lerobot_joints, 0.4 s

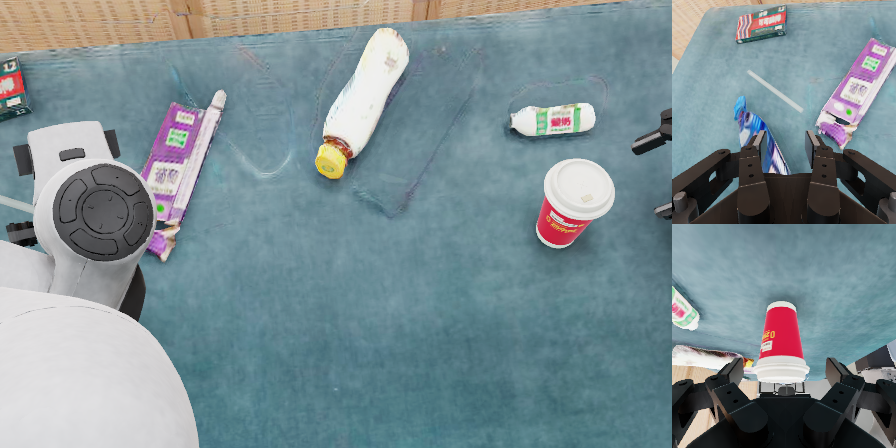R joints -17 37 -23 -98 50 88 -15, 520 -439 127, 0 78 -62, -100 0 1, 85. L joints 77 -26 -85 -154 6 175 -77, 511 244 173, 45 34 -82, 27 -93 -24, 40. Camera 93 -2 897, 47 -5 -88, -12 -99 0
{"right_j1.pos": -16.6, "right_j2.pos": 37.4, "right_j3.pos": -23.3, "right_j4.pos": -98.1, "right_j5.pos": 50.1, "right_j6.pos": 88.4, "right_j7.pos": -14.9, "right_grip.pos": 100, "left_j1.pos": 76.7, "left_j2.pos": -25.8, "left_j3.pos": -85.3, "left_j4.pos": -153.8, "left_j5.pos": 6.3, "left_j6.pos": 174.8, "left_j7.pos": -77.4, "left_grip.pos": 47}

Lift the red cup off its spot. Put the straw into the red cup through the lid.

{"right_j1.pos": -17.4, "right_j2.pos": 38.4, "right_j3.pos": -22.7, "right_j4.pos": -97.2, "right_j5.pos": 50.7, "right_j6.pos": 87.1, "right_j7.pos": -15.6, "right_grip.pos": 100, "left_j1.pos": 91.6, "left_j2.pos": -41.2, "left_j3.pos": -104.4, "left_j4.pos": -145.1, "left_j5.pos": -4.8, "left_j6.pos": 171.8, "left_j7.pos": -98.7, "left_grip.pos": 47}
